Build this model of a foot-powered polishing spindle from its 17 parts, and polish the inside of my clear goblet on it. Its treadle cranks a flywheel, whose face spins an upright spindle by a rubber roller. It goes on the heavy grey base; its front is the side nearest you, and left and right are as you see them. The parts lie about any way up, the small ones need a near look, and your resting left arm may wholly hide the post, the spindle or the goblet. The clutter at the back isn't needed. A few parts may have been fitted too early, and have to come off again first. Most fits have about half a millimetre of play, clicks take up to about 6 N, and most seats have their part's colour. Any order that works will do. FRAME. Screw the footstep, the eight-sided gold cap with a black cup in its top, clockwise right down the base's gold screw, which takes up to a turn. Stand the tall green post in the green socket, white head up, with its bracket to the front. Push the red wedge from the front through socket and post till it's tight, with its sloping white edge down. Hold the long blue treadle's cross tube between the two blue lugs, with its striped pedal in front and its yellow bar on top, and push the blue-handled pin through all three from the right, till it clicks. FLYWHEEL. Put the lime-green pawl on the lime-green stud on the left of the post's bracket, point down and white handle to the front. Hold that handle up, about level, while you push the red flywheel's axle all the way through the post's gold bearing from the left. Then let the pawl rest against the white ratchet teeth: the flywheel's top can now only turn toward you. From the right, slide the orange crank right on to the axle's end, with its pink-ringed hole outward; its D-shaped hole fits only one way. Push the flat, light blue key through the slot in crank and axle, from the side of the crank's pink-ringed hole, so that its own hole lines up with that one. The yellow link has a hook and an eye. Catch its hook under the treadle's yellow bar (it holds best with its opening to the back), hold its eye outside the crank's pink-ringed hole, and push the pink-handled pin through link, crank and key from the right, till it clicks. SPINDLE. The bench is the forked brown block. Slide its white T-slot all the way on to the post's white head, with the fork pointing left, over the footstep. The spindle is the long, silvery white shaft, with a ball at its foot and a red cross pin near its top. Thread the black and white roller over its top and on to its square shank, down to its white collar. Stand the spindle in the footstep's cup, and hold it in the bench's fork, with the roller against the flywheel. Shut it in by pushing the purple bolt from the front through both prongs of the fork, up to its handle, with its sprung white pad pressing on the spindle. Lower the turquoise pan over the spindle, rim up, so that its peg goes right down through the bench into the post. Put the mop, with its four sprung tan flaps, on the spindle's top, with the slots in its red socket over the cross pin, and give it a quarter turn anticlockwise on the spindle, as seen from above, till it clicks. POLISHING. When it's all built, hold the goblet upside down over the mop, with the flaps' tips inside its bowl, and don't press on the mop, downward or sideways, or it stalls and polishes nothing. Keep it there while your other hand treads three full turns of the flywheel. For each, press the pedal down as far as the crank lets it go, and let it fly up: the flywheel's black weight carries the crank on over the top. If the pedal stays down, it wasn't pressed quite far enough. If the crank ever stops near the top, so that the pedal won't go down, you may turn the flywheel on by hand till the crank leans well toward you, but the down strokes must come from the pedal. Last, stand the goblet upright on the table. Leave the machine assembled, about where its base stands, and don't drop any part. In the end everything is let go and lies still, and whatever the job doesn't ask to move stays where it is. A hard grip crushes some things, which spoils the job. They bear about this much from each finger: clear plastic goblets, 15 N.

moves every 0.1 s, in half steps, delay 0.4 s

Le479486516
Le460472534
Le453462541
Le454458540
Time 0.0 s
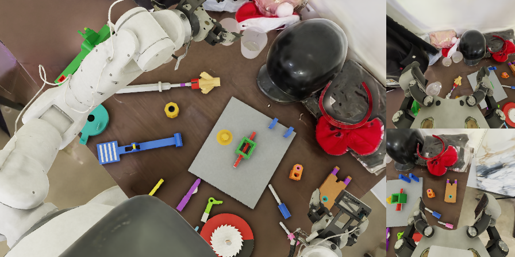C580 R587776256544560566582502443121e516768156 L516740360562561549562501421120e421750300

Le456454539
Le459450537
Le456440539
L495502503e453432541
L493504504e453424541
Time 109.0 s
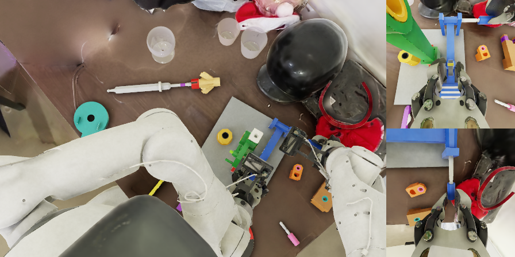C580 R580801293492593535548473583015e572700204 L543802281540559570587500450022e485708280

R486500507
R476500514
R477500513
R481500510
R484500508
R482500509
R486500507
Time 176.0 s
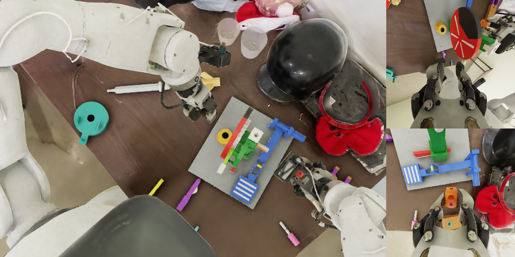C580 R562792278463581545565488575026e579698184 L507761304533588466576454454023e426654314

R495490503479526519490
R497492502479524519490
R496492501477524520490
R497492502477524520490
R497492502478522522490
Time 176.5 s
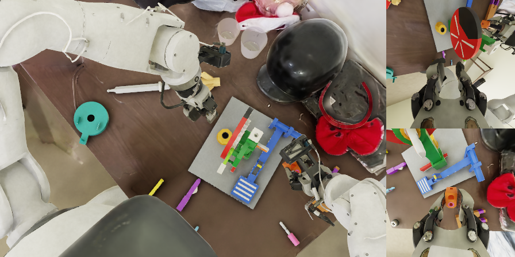C580 R560789279460583538582513556026e578695188 L507761304533588466576454454023e426654314

R496492501478520522490
R493494500478520524490
R492494503479520526490
R494494502480520528490
R494494502482520527490
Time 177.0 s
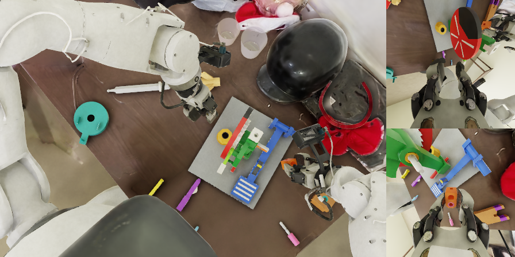C580 R558787279451582531586539532026e577695193 L507761304533588466576454454023e426654314

R494496502483520528490
R492494503484518530490
R492496503484518530490
R491494504485520532490
R489494502488520532490
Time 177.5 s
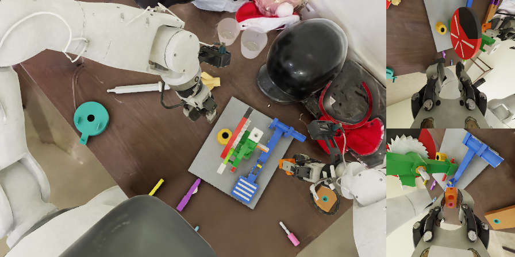C580 R556784279437573526577564508026e576699197 L507761304533588466576454454023e426654314

R489496502490520533490
R491496501493520533490
R493496500494522535490
R491496501496522534490
R491496501498522533490
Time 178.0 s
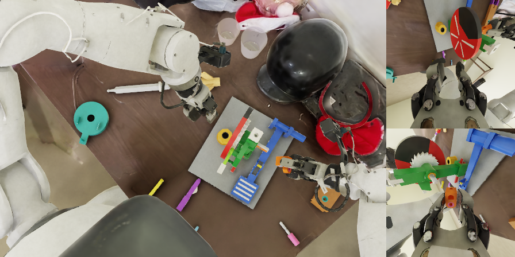C580 R553781280423556530555582487026e575707198 L507761304533588466576454454023e426654314

R491496504502524532490
R488496503504524531490
R487496502505524530490
R488496503508526526490
R491500501504516517490
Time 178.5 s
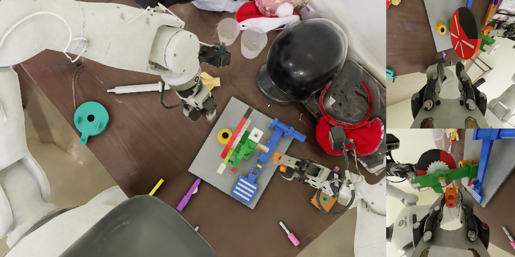C580 R551779282417533545525594477026e574716194 L507761304533588466576454454023e426654314

R491498501506516516490
R491492508511524517490
R490500499507518514490
R493502497503506508490
hold
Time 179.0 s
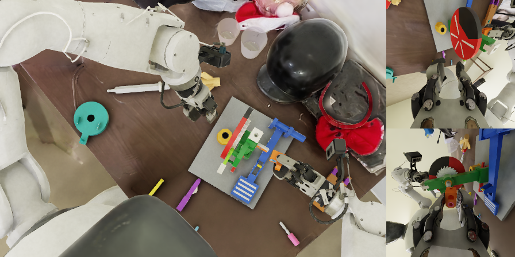C580 R549777283423513562500598480026e575722186 L507761304533588466576454454023e426654314

hold
hold
hold
hold
hold
